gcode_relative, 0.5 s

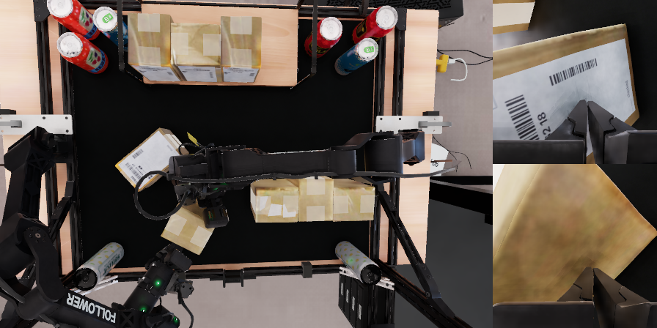R -151 75 81, -65 32 -69, 76 26 -60, 0. L -240 125 81, 58 -44 -69, -44 54 -72, 0. Camera 6 6 751, -8 -7 -99, 0 -100 7

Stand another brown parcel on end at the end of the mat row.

T1 G91 G1 X3.4 Y-1.7 Z19.8
T2 G91 G1 X1.4 Y-1.5 Z19.7
